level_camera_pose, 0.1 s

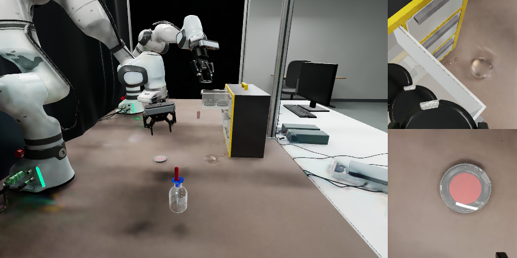R -148 337 938, 5 99 15, -96 9 -28, 81. L 62 117 1132, 23 88 -42, -76 -11 -65, 62. Camera 462, 0 32 95, 100 -1 0
R463584485505599515404509472081 L516529533523588458424489435062

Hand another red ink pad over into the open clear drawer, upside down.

R463587483502600508404504472080 L519529534527589463426495433021
